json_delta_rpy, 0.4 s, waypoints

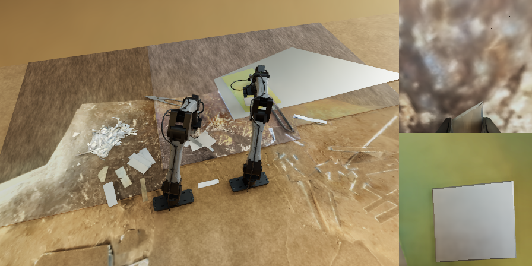R 539 -419 72, 37 -5 -93, -16 -99 -1, 89. L 395 8 13, 0 0 -100, -38 -93 0, 19. Camera -450 184 1130, 58 -15 -80, -24 -97 0

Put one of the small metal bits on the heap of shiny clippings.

{"right": {"position": {"x": -18.8, "y": 1.7, "z": 41.2}, "rotation": {"roll": -0.2, "pitch": 0.4, "yaw": -0.1}}, "left": {"position": {"x": 10.2, "y": -4.8, "z": 43.5}, "rotation": {"roll": -1.9, "pitch": -3.5, "yaw": 0.0}, "grip": 0.15}}
